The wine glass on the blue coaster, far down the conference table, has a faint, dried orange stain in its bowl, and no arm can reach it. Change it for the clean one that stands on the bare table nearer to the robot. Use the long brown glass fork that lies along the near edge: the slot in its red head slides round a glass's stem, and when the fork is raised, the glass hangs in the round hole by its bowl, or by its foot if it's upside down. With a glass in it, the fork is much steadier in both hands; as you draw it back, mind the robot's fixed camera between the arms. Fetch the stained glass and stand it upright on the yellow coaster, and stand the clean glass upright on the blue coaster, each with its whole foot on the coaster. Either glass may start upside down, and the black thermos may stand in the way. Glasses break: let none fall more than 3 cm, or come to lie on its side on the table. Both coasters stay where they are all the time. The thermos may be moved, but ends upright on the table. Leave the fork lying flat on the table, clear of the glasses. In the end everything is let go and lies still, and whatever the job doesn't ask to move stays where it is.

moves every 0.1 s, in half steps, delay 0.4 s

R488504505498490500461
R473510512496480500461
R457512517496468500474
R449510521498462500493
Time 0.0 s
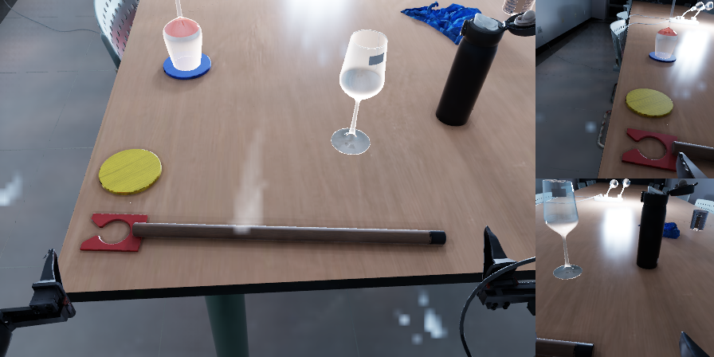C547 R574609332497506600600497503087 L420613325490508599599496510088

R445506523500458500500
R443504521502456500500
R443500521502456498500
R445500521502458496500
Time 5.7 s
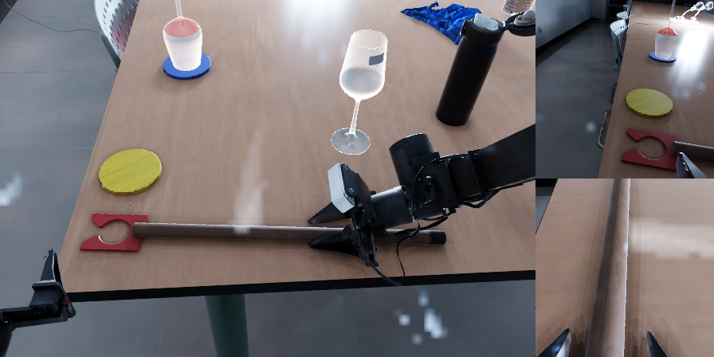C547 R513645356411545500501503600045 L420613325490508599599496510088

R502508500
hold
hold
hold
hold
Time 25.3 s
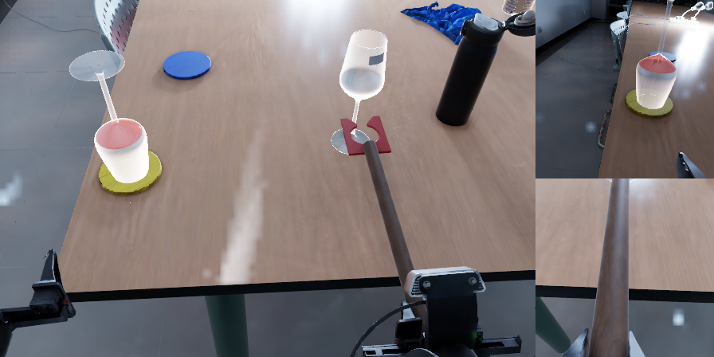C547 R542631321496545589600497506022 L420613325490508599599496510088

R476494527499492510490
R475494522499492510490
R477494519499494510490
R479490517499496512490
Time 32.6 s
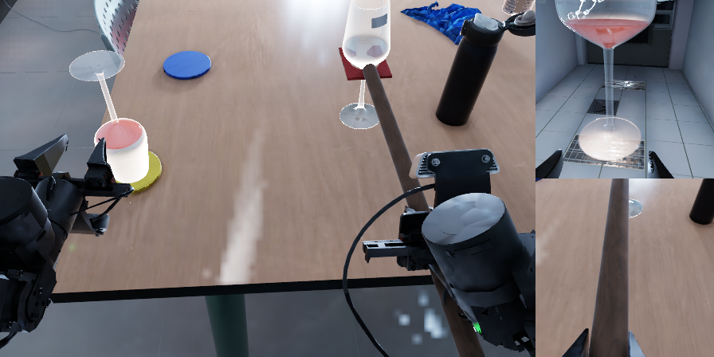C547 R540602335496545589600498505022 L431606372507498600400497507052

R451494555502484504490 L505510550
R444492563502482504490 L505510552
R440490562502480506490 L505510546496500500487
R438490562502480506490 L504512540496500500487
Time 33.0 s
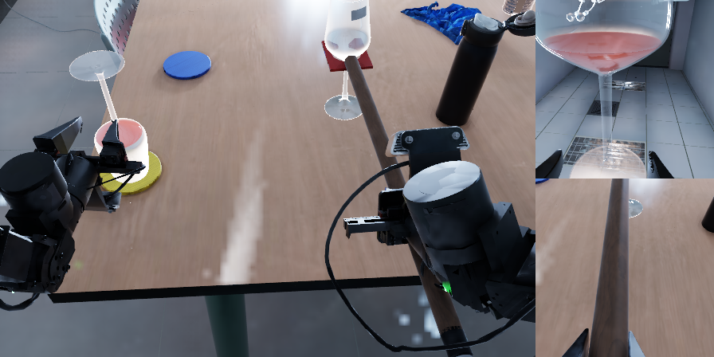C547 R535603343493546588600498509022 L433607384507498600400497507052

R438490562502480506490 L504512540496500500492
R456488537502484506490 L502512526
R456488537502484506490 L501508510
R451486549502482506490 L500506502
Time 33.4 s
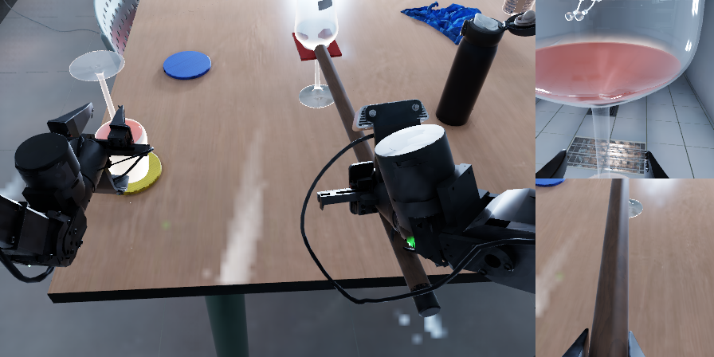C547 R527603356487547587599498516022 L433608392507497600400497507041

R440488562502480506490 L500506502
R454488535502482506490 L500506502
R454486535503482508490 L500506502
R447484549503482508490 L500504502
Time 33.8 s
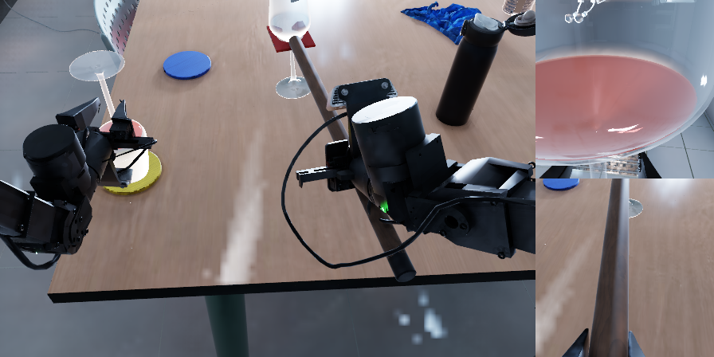C547 R520604365483548586598498521022 L434609395507498600400498507040

R436484562503478508490
R454484535502482508490
R452482533502482508490
R447482547504482506490
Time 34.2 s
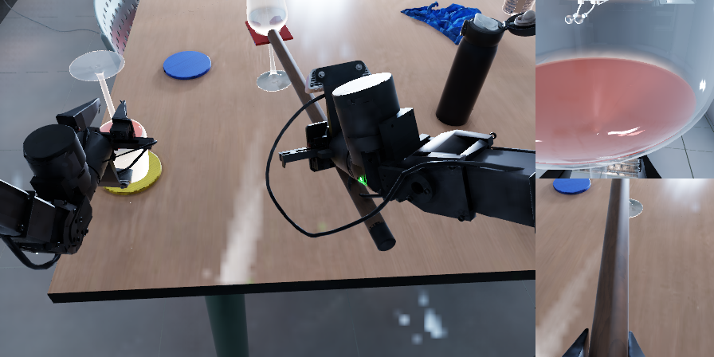C547 R514604374478548585596498527022 L434609396507499600400498507040

R438484558504478506490
R454488533502480506490
R454486531502480508490
R447482545502480508490
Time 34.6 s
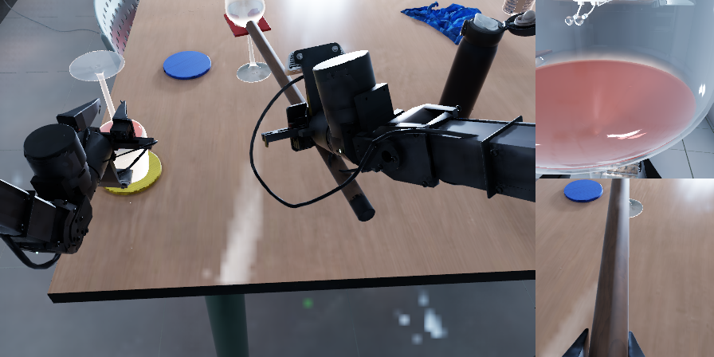C547 R507604384473548583595498531022 L434609396507499600400498507040

R436480556502478508490
R452484531502480506490
R456486523500480506490
R456484529500480506490
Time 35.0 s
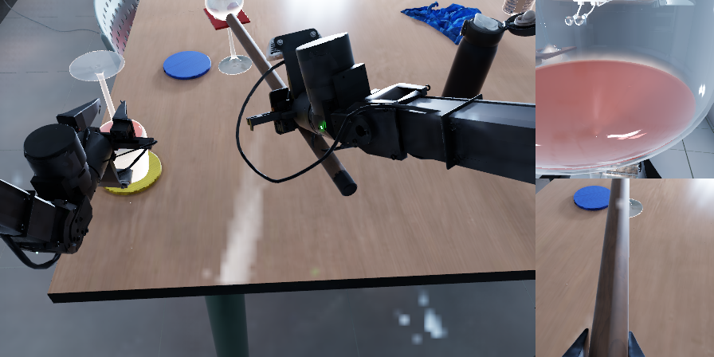C547 R501605393468548582593499537022 L434609396507499600400498507040

R452480531502480508490
R458480523502482508490
R465480514502484508490
R467480510502484508490
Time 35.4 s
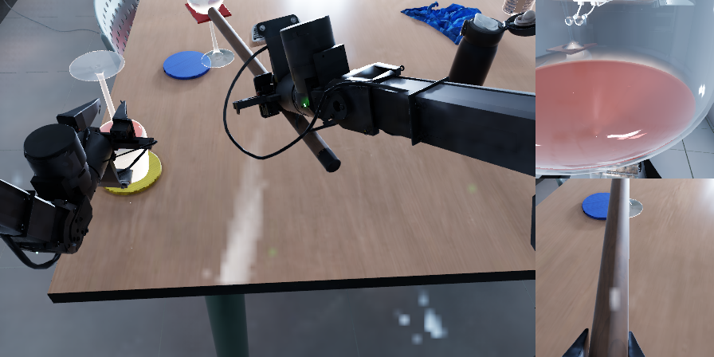C547 R495605402464549579591499542022 L434609396507499600400498507040

R467480508504484506490
R470480506503484508490
R470478504502484508490
R470478504502484508490
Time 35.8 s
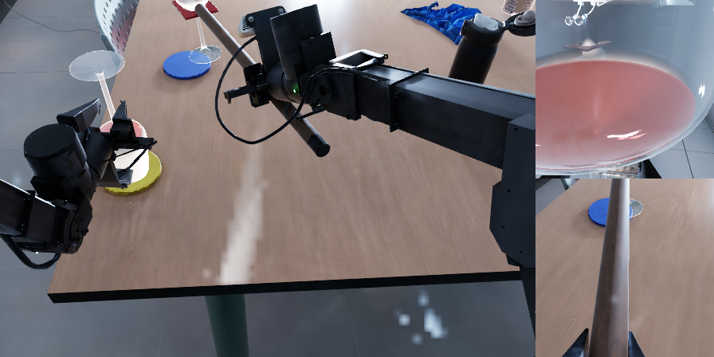C547 R492605407462550578590499544022 L434609396507499600400498507040

R472478504503486508490
R474478502503486508490
R476478497502486508490
R478476493502486508490
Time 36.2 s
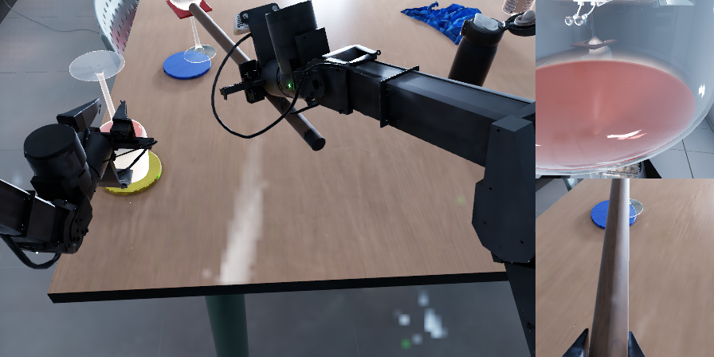C547 R490606410461550577589499546022 L434609396507499600400498507040

R479476491503486508490
R478476493503488508490
R478476493503488508490
R480476493503488510490
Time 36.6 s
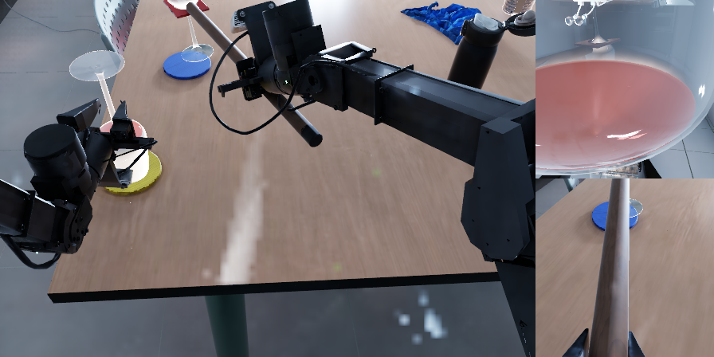C547 R489606411460550577589499547022 L434609396507499600400498507040

R482478493503490508490
R486480495504492506490
R494486498
R498490498
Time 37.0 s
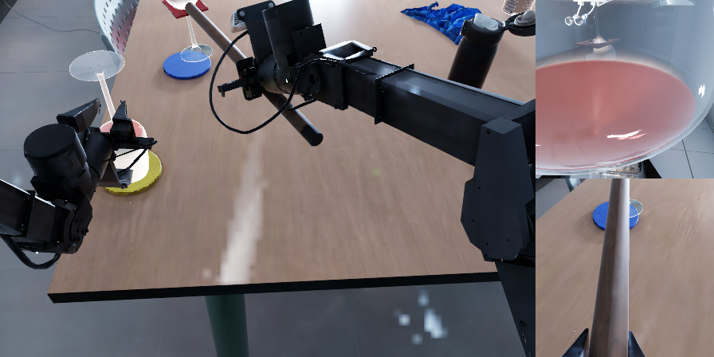C547 R488606411458550576588500548022 L434609396507499600400498507040

R500492498
R500492500
hold
hold
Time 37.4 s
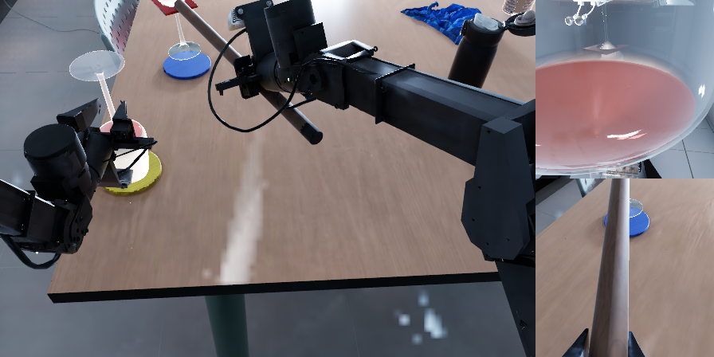C547 R487604410455548575586502551022 L434609396507499600400498507040

hold
hold
L500500500500500500460
L500500500500500500460
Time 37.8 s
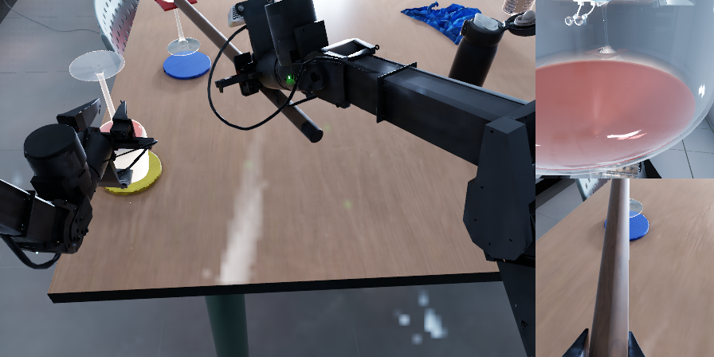C547 R487603410455547575586502551022 L434609396507499600400498507040

L500500500500500500475
L498500500500500500492
L498500500500500502492
L500500500500500502492
R500520500 L500484500
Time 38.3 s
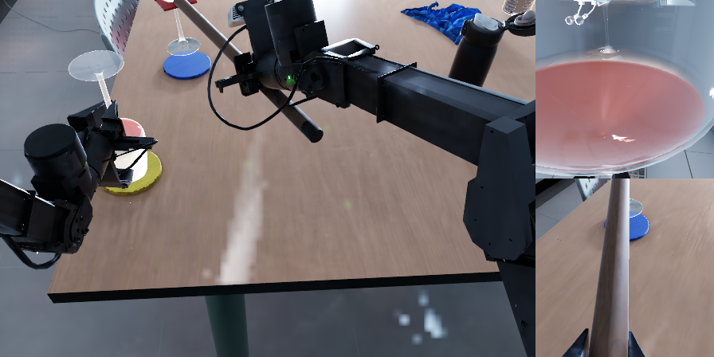C547 R487603410455547575586502551022 L434609396507499600400498507009

R498538502 L500468500
R498550502 L500446500
R500552502 L500422500
R498552504 L500432500509500521492
R498554504 L500460500511500543492
R500558502498500500490 L500484498510498573492
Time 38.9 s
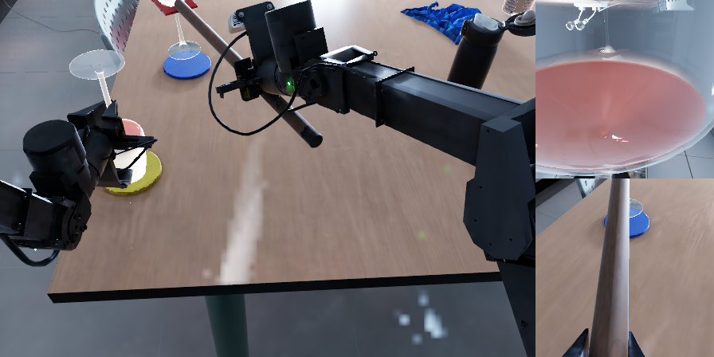C547 R487607410455548575586502551022 L434608396507504600400498507009

R502562500 L500482498512498595492
R506574498494500498490 L500482500513498607492
R510588495492502496490 L500482500513498611492
R513594489490500493490 L500482500513498611492
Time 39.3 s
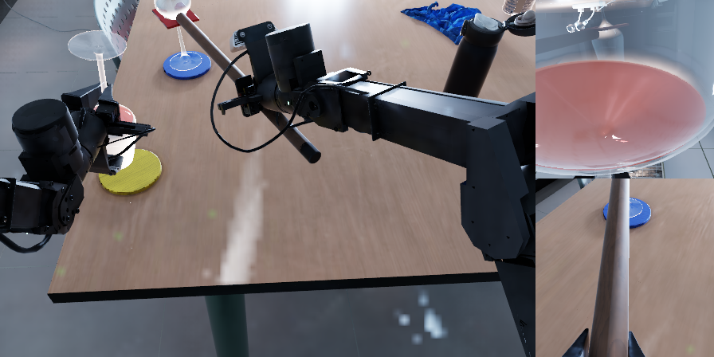C547 R487614410454546576586502551022 L434601396507502600403475507009

R513598487488500493490 L500482498513498611492
R522578467488500493490 L500480498513498611492
R531560450488500493490 L500480500513500613492
R540542432488500493490 L500480500513500613492
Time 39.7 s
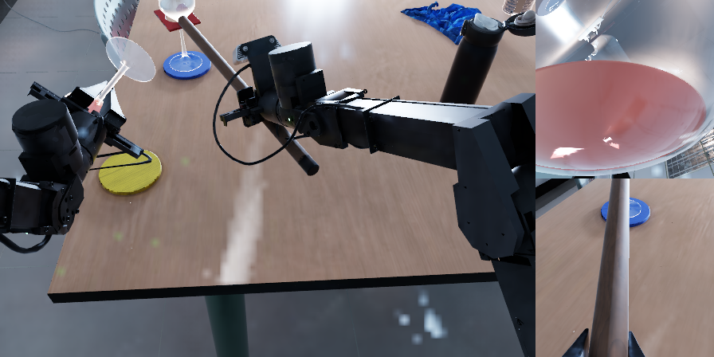C547 R487621411454544577586502551022 L434602396506503600440421506009

R542522430494500498490 L502478498513500613492
R545520427494500498490 L504474498515500611492
R545530425492500496490 L502472500515500611492
R549540427490496493490 L500472500515500611492
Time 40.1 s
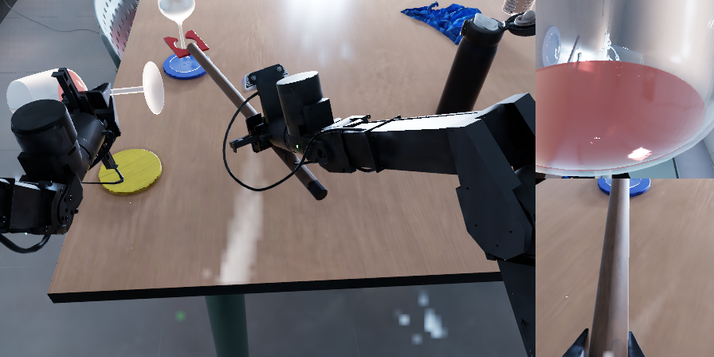C547 R492628404455547576586501550022 L433603396506504600503400503009

R550542429490492493490 L502472500515500613492
R552554441490478493490 L502470498517500613492
R557564455490468493490 L502470498517500613492
R550574465490464493490 L500468500516500593492
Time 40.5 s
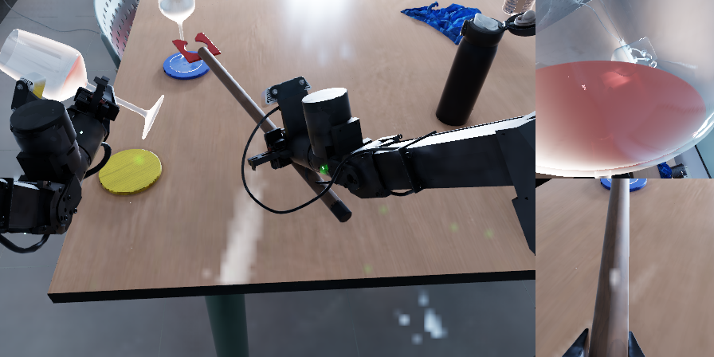C547 R500626392454544577586501551022 L433603396506504600565424499009

R538578466490466493490 L500468500515500575492
R518584471490476495490 L502492500513500543492
R506600472486486495490 L502516502511500519492
R502594474484494495490 L502542502510500505492
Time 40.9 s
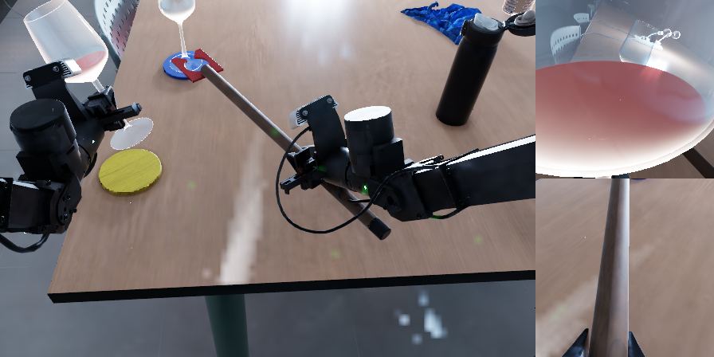C547 R510630385443544569578501563022 L433603396506504600598481495009

R503576478486496495490 L502552502508500502492
R503560480488498495490 L502534502510500501492
R503552478486498495490 L502520502512502501492
R505550476484498495490 L502512500512502499492
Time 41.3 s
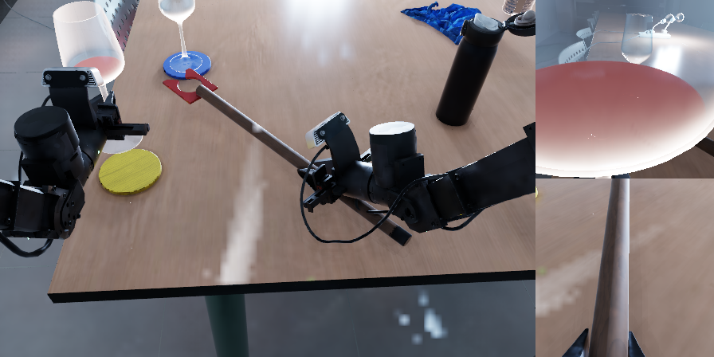C547 R512639384437544564571500570022 L433610396506504600600499494009

R505548476484498495490 L502512500510502499492
R505548476484498495490 L502506500510502499492
R505548476484498495490 L502500500510502499492
R505548476484498495490 L502490500510502501492
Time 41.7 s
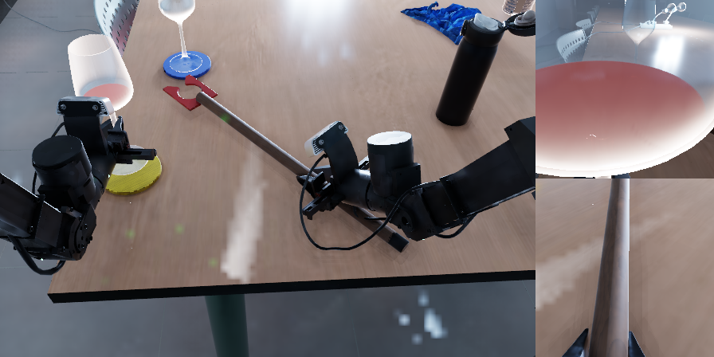C547 R512640384436543564571500570022 L433621396505504600600500495009

R503540480486498495490 L504490500510502501492
R501522488492498498490 L504490500510502499492
R500510494 L502496500508502498492
R500508496 L502500500506502500492
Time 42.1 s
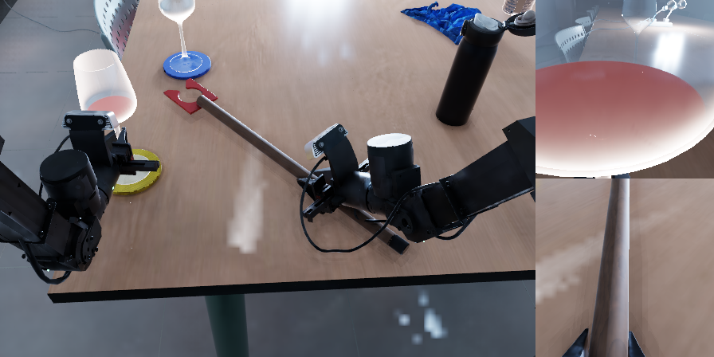C547 R512644383437545563571501571022 L433625396506504600600500494009

R500508496 L504504500
R500506498 L504504500
R500504498 L502504498
R500504498 L502504498
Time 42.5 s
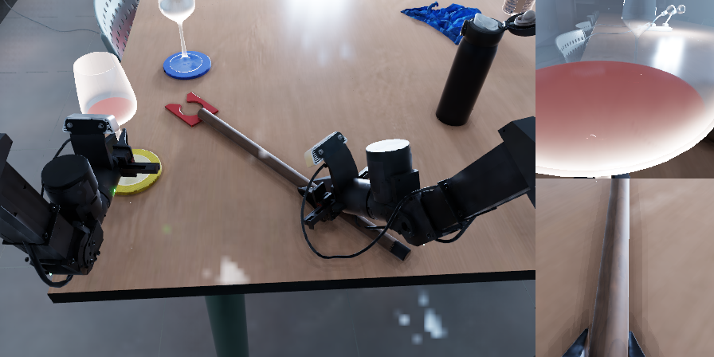C547 R512645382437547561570502571022 L433625396506500600600500494009

L502504498
L502504498
L502504498
L502502498
